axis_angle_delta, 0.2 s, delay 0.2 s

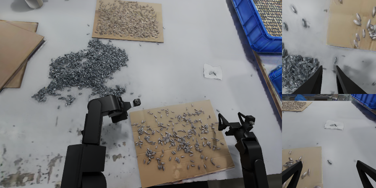R 444 -234 92, 94 0 -35, 0 -100 1, 99. L 492 283 56, 10 -23 -97, -97 -23 -5, 24. Camera 259 284 820, 39 -12 -91, -8 -99 10

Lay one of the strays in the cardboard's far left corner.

right position: -0.1 -0.1 -0.2; gripper: 9.9
left position: 0.0 -0.4 -1.5; rotation: 0.31 0.61 -0.73 5.4; gripper: 2.6
